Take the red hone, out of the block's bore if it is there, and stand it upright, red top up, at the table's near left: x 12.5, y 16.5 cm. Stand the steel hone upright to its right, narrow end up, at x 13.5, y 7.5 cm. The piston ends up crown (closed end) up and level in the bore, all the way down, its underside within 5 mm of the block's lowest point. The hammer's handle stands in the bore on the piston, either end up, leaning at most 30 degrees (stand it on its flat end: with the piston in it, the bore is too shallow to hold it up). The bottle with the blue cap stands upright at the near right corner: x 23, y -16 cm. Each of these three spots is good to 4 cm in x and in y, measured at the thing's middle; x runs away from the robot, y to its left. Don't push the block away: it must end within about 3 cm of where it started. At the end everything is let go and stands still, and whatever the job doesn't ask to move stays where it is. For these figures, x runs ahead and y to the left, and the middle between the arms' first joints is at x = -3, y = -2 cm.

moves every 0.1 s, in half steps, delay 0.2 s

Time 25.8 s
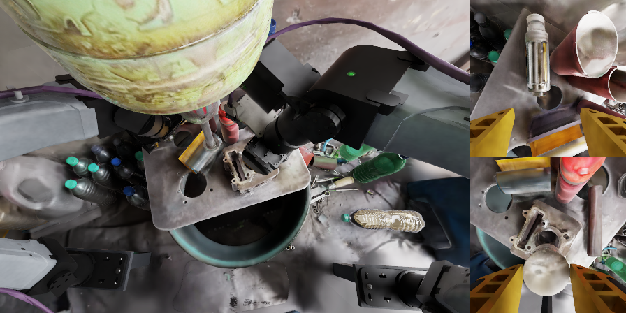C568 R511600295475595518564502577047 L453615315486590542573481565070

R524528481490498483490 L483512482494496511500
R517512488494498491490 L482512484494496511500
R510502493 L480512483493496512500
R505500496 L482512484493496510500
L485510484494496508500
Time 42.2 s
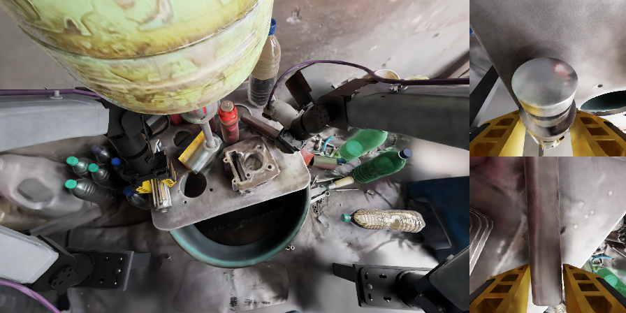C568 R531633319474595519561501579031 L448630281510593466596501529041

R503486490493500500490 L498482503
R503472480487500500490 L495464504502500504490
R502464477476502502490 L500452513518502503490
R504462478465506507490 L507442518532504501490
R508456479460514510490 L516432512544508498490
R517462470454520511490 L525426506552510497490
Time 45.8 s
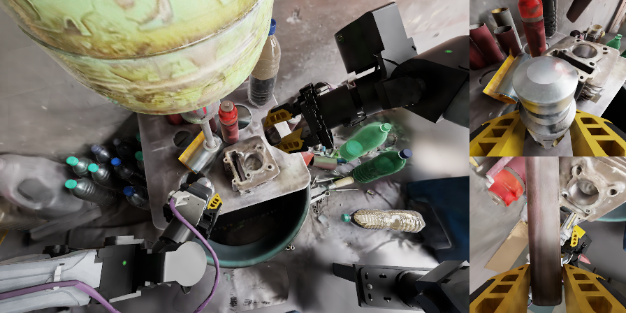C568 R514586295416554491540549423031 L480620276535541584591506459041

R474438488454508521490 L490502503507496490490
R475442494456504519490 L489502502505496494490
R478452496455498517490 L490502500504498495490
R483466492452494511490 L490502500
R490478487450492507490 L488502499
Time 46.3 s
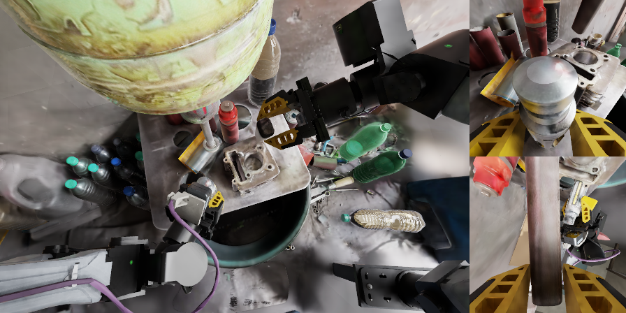C568 R509580294412544483531529409031 L481620277535538586592503461041

R496482485449490502490 L488502499
R498486489454490501490 L490502500
R499488492460490500490 L493502500
R503490490472492501490 L493502500
R506494489479494502490 L493502500
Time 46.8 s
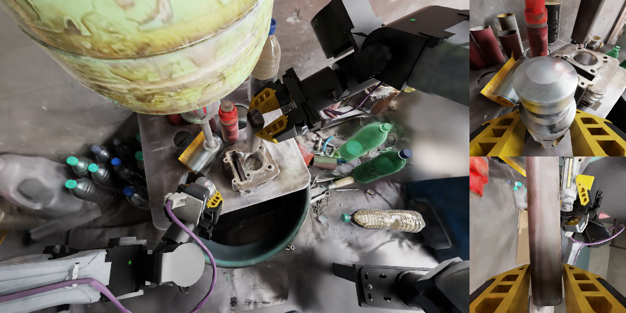C568 R506579295413538469535505407031 L480620277536536586592501462041

R508494489485496504490 L494502501
R507496490489498504490 L494502501
R506498495491500506490 L494502501
R506496495492500504490 L494502501
R506496495492500504490 L496502502
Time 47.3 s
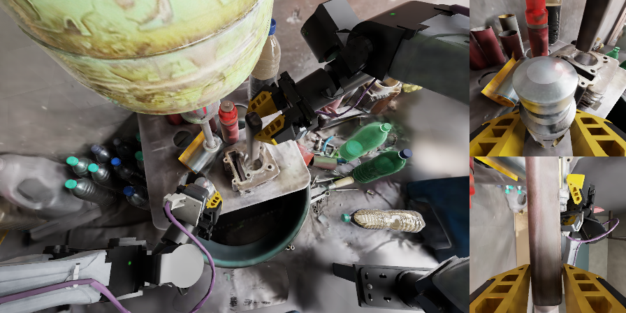C568 R506581294415538465538498407031 L480620277535536586592501462041

R506496495492500504490 L497502500
R506496495492500504490
R506496495492500504490
R506496495492500504490
R505498496493500502490
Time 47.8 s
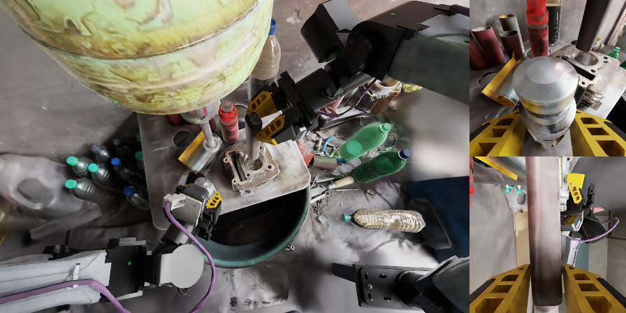C568 R506580294414537464538498407031 L480620277535535587592501462041

R505500496
R502500497
hold
hold
hold
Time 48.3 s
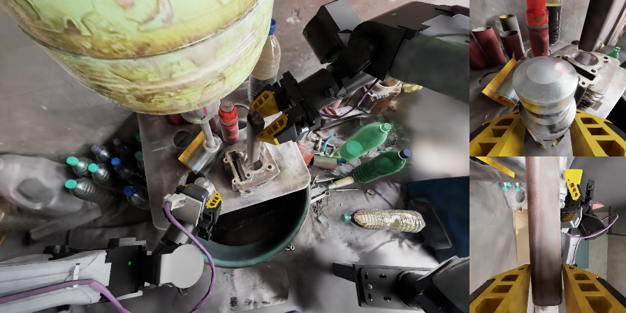C568 R507580294414535463538496407031 L480620277535535587592501462041

hold
R500510500502500501490 L500500500500500500536
R500516500506500502490 L500500500500500500536
R499526502506500502490 L500500500500500500531
R497526508511500506490 L510490500500500493500
R494526511512500507490 L503486492502496491500
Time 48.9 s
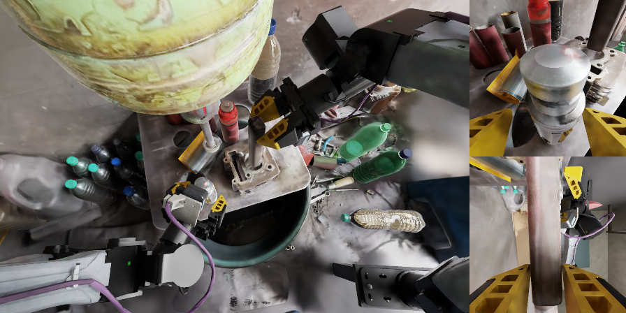C568 R508583292414535462538491408031 L478622277533537587592506462076

R493528512511500506490 L492484487500494493500
R494526511509500504490 L484478471500494493500
R493524512509500504490 L481470461502494491500
R496520509509500504490 L491468448495506496500
R496518509508500503490 L497474443491518506500
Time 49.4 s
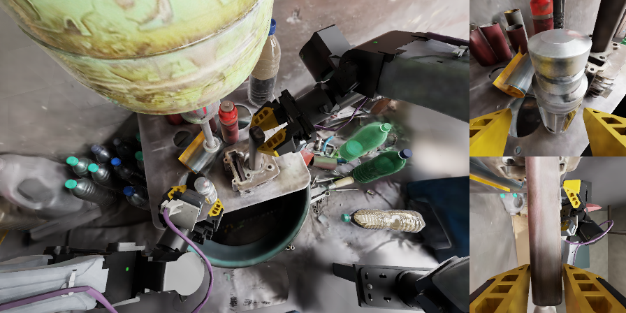C568 R508590292414535462538492408031 L475621273532537587593508463076

R496510509508500503490 L498472456484528511500
R496506509508500503490 L499470467479536514500
R496502509508500503490 L496466479475542516500
R496500509508500503490 L490470487474548521500
R496500509508500503490 L481476496476552525500
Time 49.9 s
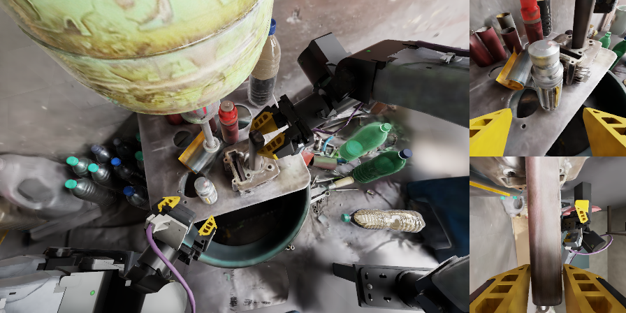C568 R508592292414535462538492408031 L474614265543544579586507449076

R496500509506500502490 L482478497478556523500
R496500509506500502490 L484480495479558522500
R497500508 L488478493481558518500
R498500506 L493468490482560514500
R499500504 L500452490484560505500
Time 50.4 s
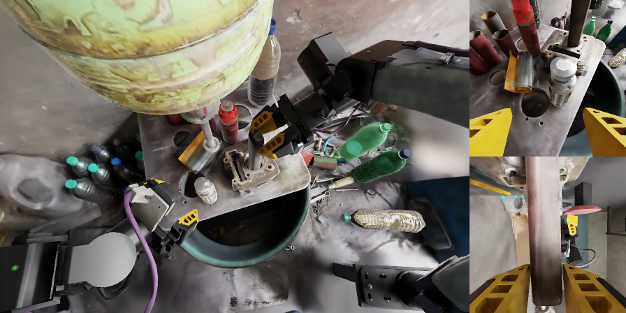C568 R508592292414534462538494408031 L465609271550559563573509433076

R499500504 L503438490486560499500
L501434488488560496500
L500432487490562493500
L497428488493560490500
L509438482497552488500
